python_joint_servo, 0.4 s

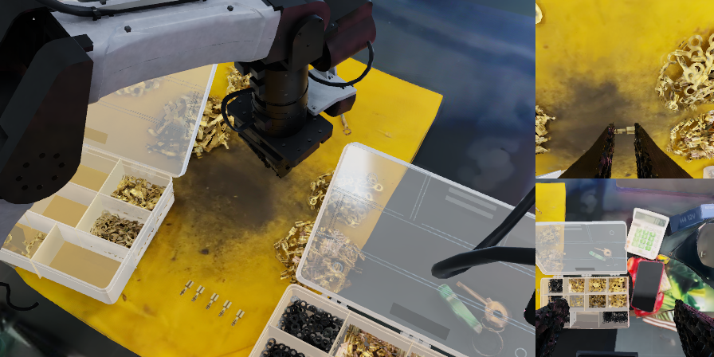R joints -14 78 99 -83 -7 -13, 281 -276 306, 47 1 -88, 1 -100 0, 94. L joints -22 132 111 -69 0 -8, 415 69 42, -1 0 -100, -24 -97 0, 20. Camera 18 -161 739, 45 28 -85, 52 -86 -1
right.servo_j([-0.241, 1.357, 1.725, -1.454, -0.117, -0.229])
right.gripper.move(0.094)
left.servo_j([-0.376, 2.302, 1.939, -1.212, 0.007, -0.133])
left.gripper.move(0.020)

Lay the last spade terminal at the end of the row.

left.servo_j([-0.384, 2.210, 1.859, -1.229, 0.001, -1.002])
left.gripper.move(0.016)
